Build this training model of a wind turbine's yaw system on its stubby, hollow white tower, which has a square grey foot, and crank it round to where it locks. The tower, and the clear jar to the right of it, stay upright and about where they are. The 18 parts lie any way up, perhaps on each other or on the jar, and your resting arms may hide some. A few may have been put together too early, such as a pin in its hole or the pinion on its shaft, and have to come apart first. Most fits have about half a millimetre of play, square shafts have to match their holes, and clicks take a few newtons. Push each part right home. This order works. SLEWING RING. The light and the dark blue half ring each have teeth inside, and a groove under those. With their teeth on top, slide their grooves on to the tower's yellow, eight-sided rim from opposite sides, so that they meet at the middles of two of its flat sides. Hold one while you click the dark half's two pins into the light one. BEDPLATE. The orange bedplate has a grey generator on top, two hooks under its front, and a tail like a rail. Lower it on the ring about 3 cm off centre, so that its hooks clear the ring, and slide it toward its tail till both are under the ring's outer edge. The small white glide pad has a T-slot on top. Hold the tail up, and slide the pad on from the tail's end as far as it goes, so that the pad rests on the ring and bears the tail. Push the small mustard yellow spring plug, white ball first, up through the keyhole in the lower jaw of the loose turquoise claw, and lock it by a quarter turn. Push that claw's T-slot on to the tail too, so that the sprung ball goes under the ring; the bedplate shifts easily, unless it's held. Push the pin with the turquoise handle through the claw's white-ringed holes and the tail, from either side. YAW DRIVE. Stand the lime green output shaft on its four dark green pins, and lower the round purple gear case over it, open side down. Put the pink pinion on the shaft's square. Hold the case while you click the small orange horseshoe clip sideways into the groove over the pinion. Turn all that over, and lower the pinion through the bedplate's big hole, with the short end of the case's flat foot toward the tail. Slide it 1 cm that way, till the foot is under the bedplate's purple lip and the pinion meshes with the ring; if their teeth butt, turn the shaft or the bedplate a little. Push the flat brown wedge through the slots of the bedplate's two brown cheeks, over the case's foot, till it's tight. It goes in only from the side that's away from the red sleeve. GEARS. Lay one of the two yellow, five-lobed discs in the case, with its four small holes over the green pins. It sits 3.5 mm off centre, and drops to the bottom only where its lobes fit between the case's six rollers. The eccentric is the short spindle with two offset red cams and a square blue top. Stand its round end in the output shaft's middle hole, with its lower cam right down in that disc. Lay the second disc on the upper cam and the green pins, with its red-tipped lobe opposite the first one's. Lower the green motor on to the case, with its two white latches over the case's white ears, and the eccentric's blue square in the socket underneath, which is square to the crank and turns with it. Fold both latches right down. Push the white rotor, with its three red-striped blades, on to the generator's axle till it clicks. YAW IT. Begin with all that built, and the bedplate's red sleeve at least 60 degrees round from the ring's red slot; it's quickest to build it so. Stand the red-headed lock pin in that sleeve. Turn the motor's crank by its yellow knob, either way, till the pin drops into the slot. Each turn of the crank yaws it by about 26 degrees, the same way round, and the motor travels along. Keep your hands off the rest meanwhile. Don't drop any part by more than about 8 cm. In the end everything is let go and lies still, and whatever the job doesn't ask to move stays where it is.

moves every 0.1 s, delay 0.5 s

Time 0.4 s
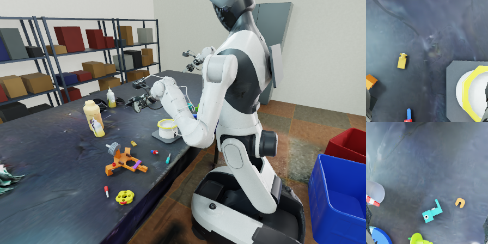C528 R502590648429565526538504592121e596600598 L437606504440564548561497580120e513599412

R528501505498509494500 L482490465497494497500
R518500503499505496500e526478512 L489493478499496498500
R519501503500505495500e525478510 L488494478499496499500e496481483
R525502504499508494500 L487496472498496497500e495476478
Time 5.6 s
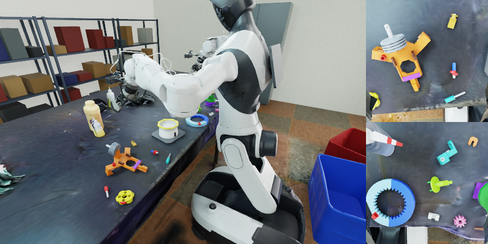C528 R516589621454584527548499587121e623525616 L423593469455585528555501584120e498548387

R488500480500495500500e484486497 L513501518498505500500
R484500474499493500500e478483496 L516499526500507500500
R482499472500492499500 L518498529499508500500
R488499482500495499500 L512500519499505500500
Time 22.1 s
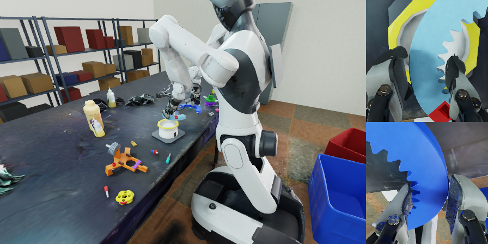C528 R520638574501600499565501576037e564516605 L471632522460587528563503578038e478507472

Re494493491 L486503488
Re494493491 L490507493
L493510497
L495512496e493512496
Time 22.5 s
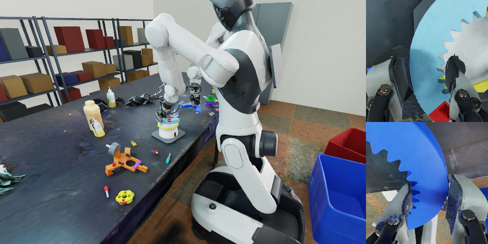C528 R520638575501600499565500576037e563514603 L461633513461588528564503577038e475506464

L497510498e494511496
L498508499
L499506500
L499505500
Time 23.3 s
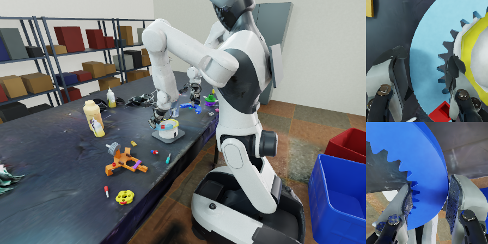C528 R520638575501600499565500576037e562512601 L453640505461588528564504577038e472510460

L502500504
L502499504
L502499504
L503499504
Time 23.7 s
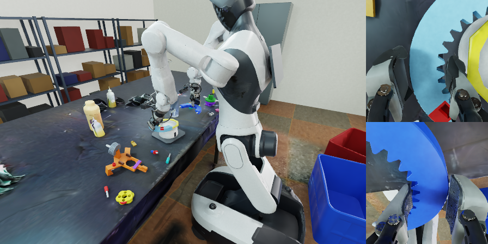C528 R520638574501600499565501576037e561511600 L451642504461588528564504577038e471512460

L502499503
L502500502
hold
hold
hold
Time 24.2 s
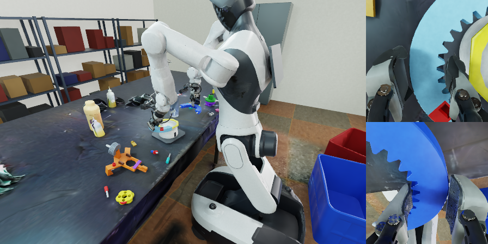C528 R520638575501600499565500576037e561511600 L451642504461588528564504577038e471512460

hold
hold
L501503501
L503507502
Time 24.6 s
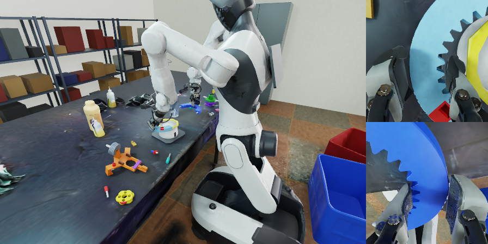C528 R520638575501600499565500576037e561511600 L452642505462588529564503576038e471513460

L503509502
L502509502
L502505504
L504502506
L505500507
L505500507
L506500508
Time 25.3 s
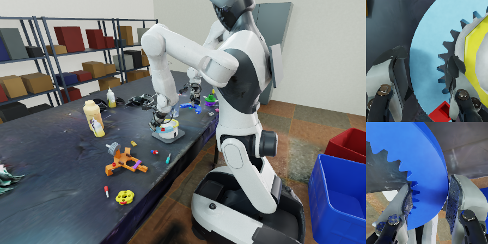C528 R520638574501600499565500576037e561511600 L453645506462588529565503576038e471515462

L507500509
L508500510
L507500508501500499490
L504500505e498502497
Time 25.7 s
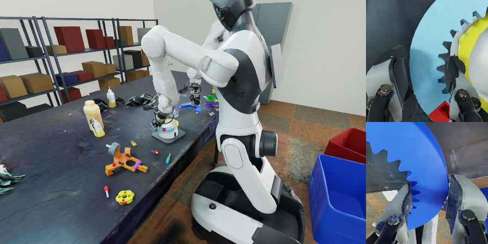C528 R520638574501600499565500576037e561511600 L455646508462588528564503576038e470516463

L504500504
L505499505
L504499505
L505500506
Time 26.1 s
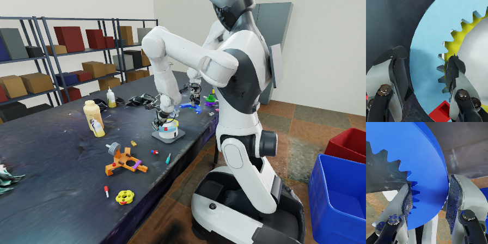C528 R520638574501600499565500576037e561511600 L457646511462588529565503576038e471517465

L507500508
L506499507
L502499503
L501500502
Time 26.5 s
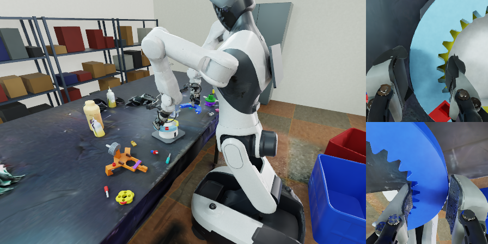C528 R520638574501600499565500576037e561511600 L458646512462588529564503577038e470518465

L501500502
L501500502
L501499502
L501499502
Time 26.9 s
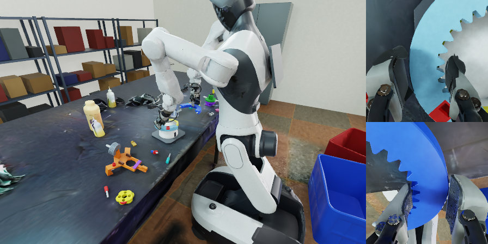C528 R520638574501600499565500576037e560511599 L460646514462588529564503577038e470518466

L501500501
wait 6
R489500490
R478500480
R473500476
R473499476
R473498475
R474497476
R474499476
R474501476e479505474
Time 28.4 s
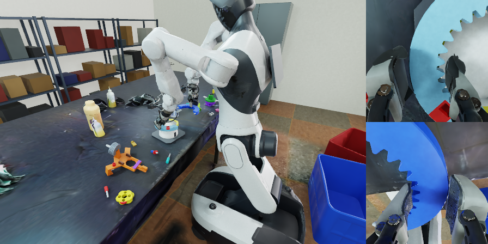C528 R515637570501600499565500576037e557512597 L460646514462588529564503577038e470518466

R476502477e480504472
R484501487501499499490
R489506492
R491510491
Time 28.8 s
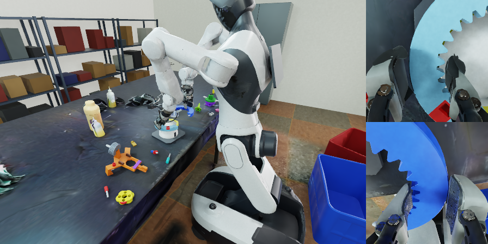C528 R504636561501600499565500576037e549514590 L460646514462588529564503577038e470518466

R492511491
R493509493e492504487
R495507494e493502487
R496505497
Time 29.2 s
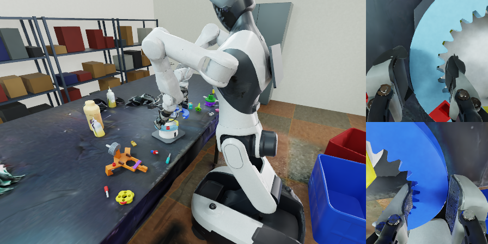C528 R496637553501600499565500576037e543516582 L460646514462588529564503577038e470518466

R495505498
R496506496
R497506495
R497504497
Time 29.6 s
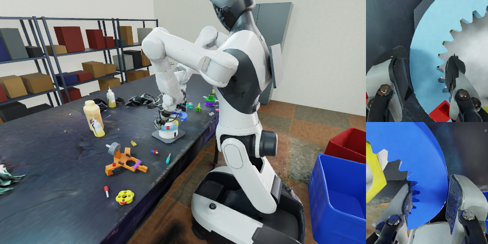C528 R494640550502600499565500576037e540519578 L460646514462588529564503577038e470518466

R499502499
R500501500
hold
hold
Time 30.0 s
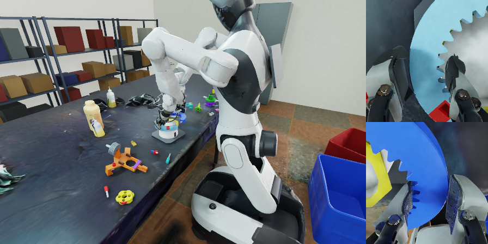C528 R492642549502600499564500576037e538520576 L460646514462588529564503577038e470518466

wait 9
R499504499 L503499503
R498507497 L505499505501501499490
R498509497 L505499505
R498509497 L504499504
R496506496 L504499504
R494502494 L504499504
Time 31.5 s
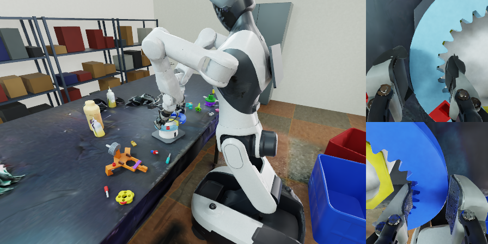C528 R491643548502600499565499576037e537522575 L460646514462588529564503577038e470518466

R494500493 L504499504
R494500492 L504499504
R494500491 L504499504
R493500491 L504499504
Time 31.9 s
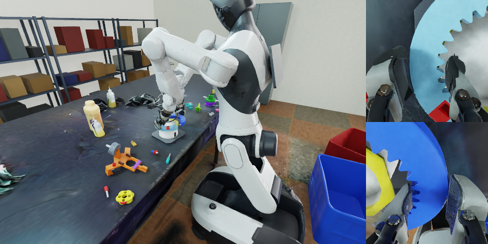C528 R491646547502600499565499576037e536524575 L460646514462588529564503577038e470518466

R492499489 L504499504
R492499490499500501490 L504499504
R494499493e499505501 L504499504
R495499493e499505502 L504499504
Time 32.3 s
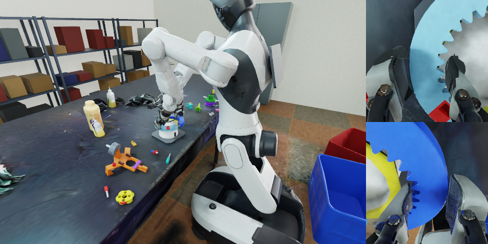C528 R489647545502600500565499576037e535526573 L460646514462588529564503577038e470518466

R494499492 L504499504
R494499492 L504499504
R496499494498500501490 L504499504
R495499493 L504499504
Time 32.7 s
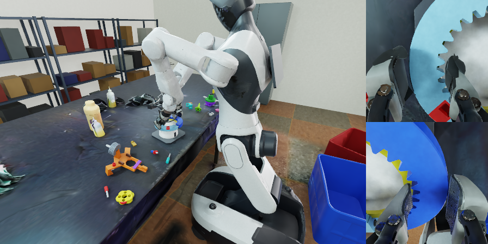C528 R486647542501600500565499576037e534527570 L460646514462588529564503577038e470518466

R495499493 L504499504
R495499494 L504499504
R496499494 L504499504
R496499494 L504499504
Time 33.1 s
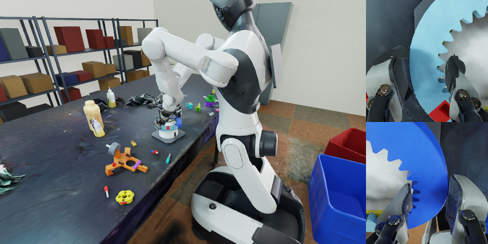C528 R484647540501600499565500576037e533529570 L460646514462588529564503577038e470518466

R496499494 L504499504
R496499494 L504499504
R496499494 L504499504
R496499494 L504499504
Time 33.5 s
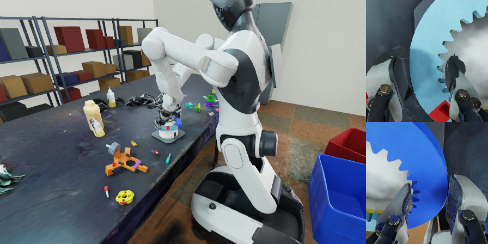C528 R483647539501600499565500576037e533529570 L460646514462588529564503577038e470518466

R496499494 L504499504
R496499494 L504499504
R496499494 L504499504
R496499494 L504499504
R496499494 L504499504
R496499494 L504499504
R496499494 L504499504
R498500497500500500490 L502499502
R500500500 L500499500500500500490
R499500500500500500514 L500500500500500500514
R499500499500500500514 L500500500500500500514
R499500499500500500512 L500499500500500500512
L498500496
L498501496
L498501496
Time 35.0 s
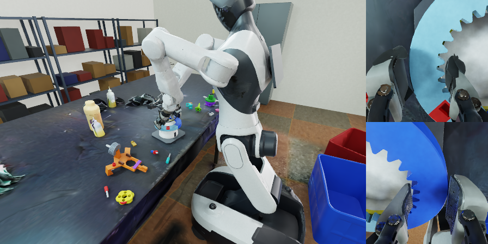C528 R483647539502600500565499576037e533530569 L460646514462588529564503577038e470518466

L498501497
R501493500 L501495495
R500486500 L504489494
R499473501 L509477492
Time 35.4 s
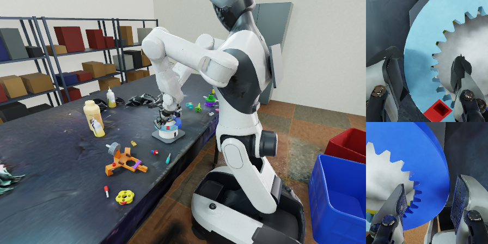C528 R483646539502600500565499576049e533530569 L461645515463588530565501576050e470518466

R498463501 L512469489
R496467513502500503516 L497470487500497502507
R494475525504501506516 L480476485500494504507
R494481531505501506510 L472480485500493505500e503488477
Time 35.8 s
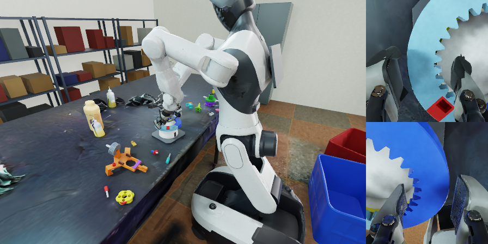C528 R483645539502600500565499576049e533528569 L461644514463588529565502576050e471516465

R506489530505501506500 L473482484499493505500e502491477
R518496530506500506500 L472482485500493505500
R527499530505500504500e516478510 L472482485500493505500
R516498518503500502500e510484500 L482489490500496503500
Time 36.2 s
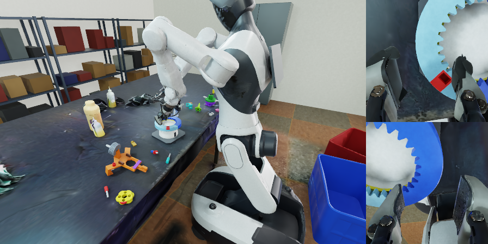C528 R483634541500600501565499576058e537520571 L462634509460587528563503578053e473508459

R517500519504501503500 L482489490500495503500
R522503521505501505500 L477486486500493503500
R531505525505501504500 L471483483500492504500
R519502515503500503500 L481489489501495503500e502497486
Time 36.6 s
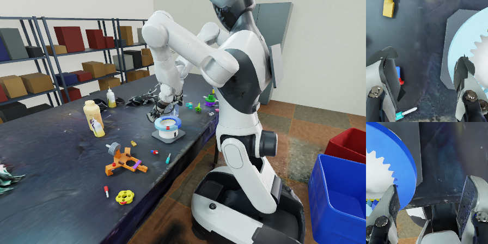C528 R486631553492599508565499576064e542513576 L451627503452585523554508583056e475504451

R520503514503500503500 L482489488501495503500e502499484
R524505517504500505500 L478486484500494503500
R532508522505501504500 L473483481500492504500
R520505513503501502500 L482488489501495503500
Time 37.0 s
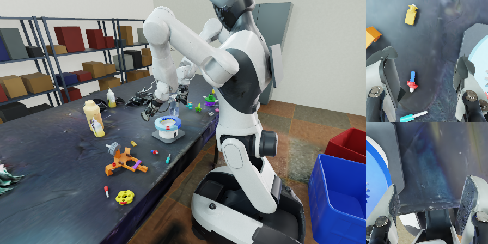C528 R494631561486598514566499575064e546508578 L443622498447583519547511587056e476501447

R521505513503501503500 L484489487501495503500
R524506516504500505500e508502514 L480486482501493504500
R534509520505501504500e508504517 L474483478501491504500
R521506511502501502500 L483489487501494503500
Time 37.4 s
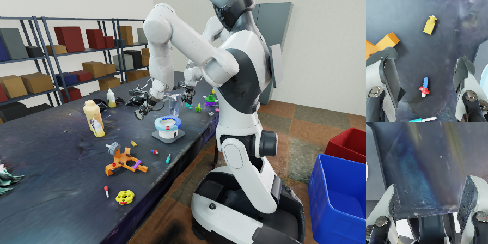C528 R501633566481596518566499575064e549506581 L436618493443581515541512590056e478499442

R523507510502500502500 L484488486501494503500
R525508514504500505500 L482486480501493503500
R536512517505501504500 L477482475501491503500
R523508510 L485488485501494502500
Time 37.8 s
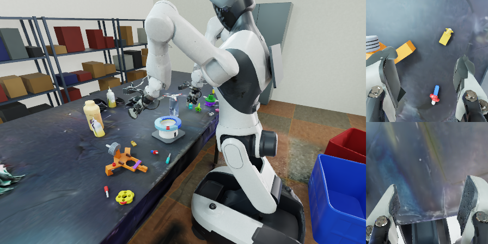C528 R512636574474593525567498574064e552506585 L428612486437577510531513594056e480497437

R524509509502500502500 L486488485501494503500e504500487
R525509513504500505500 L484486478501492503500
R537513516504501503500 L479483474502491503500
R524509509e499516511 L487489484502495502500
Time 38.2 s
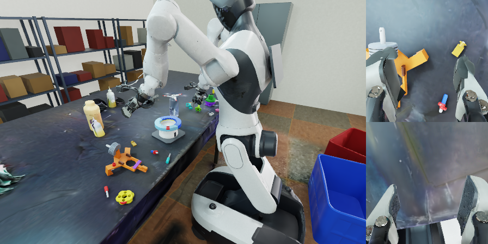C528 R521639580469590530567499574064e552508589 L421607479434575505522513597056e482496433

R524510509503501502500e499520512 L488489483502494502500
R526511512504501505500 L486486477502492502500
R537516513504501503500 L482483471502490503500
R525510508 L489489482502494502500
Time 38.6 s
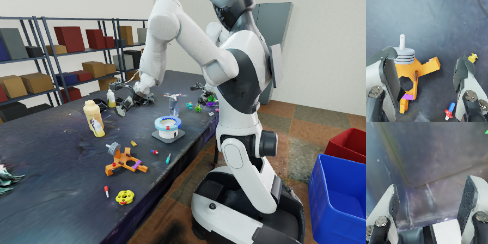C528 R530642585463586535567499574064e551513592 L415602471431572499512513598056e484495428

R525511507502501501500 L491490481502493502500
R526512509504500505500 L489488474503491502500
R536517512505501504500 L486485468503490503500
R525513506 L491490480502494502500e506495497
